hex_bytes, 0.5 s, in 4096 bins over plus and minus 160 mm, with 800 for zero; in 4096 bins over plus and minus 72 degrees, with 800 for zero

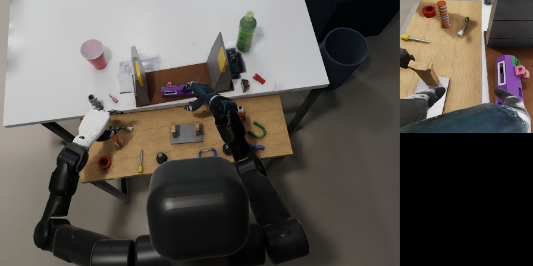R -70 1134 521, -76 63 -16, -20 1 98, 63, tips -20 85 159, -24 165 173, -25 101 110, -42 106 103, -57 111 98. L -294 1082 419, 56 75 35, 24 -56 79, 45, tips 7 88 166, 4 144 182, 26 102 112, 42 102 104, 58 110 101. Camera 1219, -1 95 33, 100 1 0

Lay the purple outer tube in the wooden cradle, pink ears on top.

5BFAB386A7A666782E363800800800800800800800800800800800800800800800B007CC86599D9F2A0E729800800800800800800800800800800800800800800800
